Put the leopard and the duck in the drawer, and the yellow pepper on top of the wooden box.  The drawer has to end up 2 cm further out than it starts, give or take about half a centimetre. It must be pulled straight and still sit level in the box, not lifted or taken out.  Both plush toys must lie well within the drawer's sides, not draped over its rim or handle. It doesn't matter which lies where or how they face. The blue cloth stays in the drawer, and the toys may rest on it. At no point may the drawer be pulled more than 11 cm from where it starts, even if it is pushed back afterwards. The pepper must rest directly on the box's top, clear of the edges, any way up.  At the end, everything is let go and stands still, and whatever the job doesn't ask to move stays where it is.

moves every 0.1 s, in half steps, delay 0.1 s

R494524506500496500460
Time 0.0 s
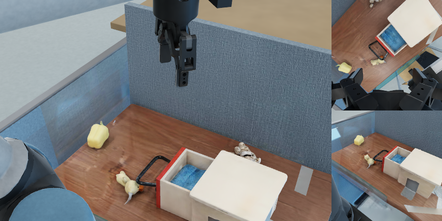C536 R504600414497600499531500405085

R487548509500494500460
R475594521500474500460
R462636528500456498490
R452668533500438498461
R446690537500424498477
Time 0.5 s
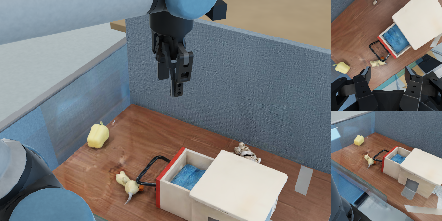C536 R502609417498600499539500408051

R444700539502416498489
R442706537502412498489
R446710533502414498500
R448712529502418498500
R459698520500440500500
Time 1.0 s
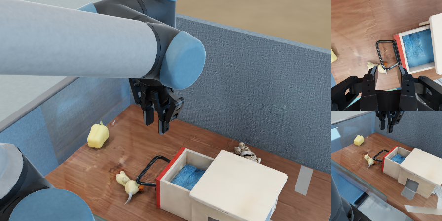C536 R495638423500600500574500432034

R467682512500458500500
R476654505500476500500
R484630499500488500500
R488592497498494502500
R490560495
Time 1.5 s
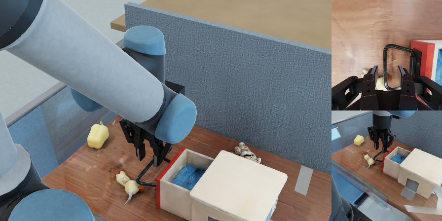C536 R492663426501600500586500449034

R492534496
R492518496
R492510496
R494506496
R496502496
